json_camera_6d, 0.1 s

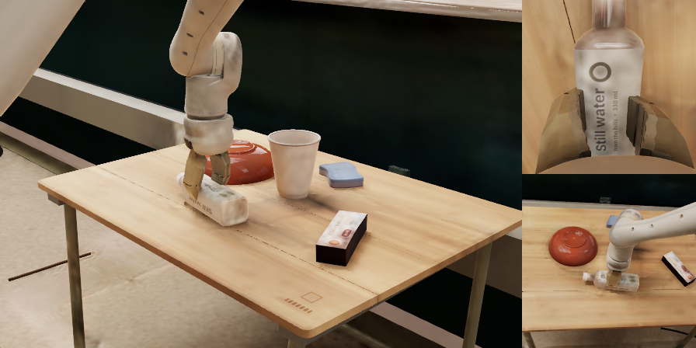R -102 42 1331, 0 94 34, 84 -18 51, 62. Camera 513, 0 -94 -34
{"arm": {"position": [-0.102, 0.042, 1.331], "rotation": [-0.543, -0.285, 0.790, 0.840, -0.179, 0.512], "gripper": 0.062}}

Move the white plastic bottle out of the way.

{"arm": {"position": [-0.101, 0.040, 1.330], "rotation": [-0.542, -0.286, 0.790, 0.840, -0.180, 0.511], "gripper": 0.021}}
